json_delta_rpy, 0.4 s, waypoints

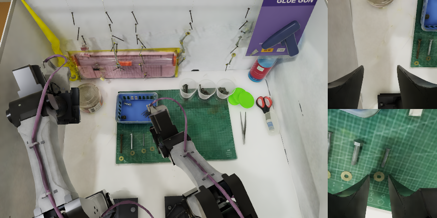R 225 -55 19, 43 14 -89, 31 -95 1, 28. L 269 236 207, 46 -1 -89, -1 -100 1, 51. Camera -26 -32 920, 40 -3 -92, -5 -100 1

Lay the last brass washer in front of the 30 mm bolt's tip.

{"right": {"position": {"x": 10.0, "y": 5.2, "z": 34.1}, "rotation": {"roll": 1.2, "pitch": -2.2, "yaw": 0.4}}, "left": {"rotation": {"roll": -0.1, "pitch": 0.0, "yaw": -0.1}}}
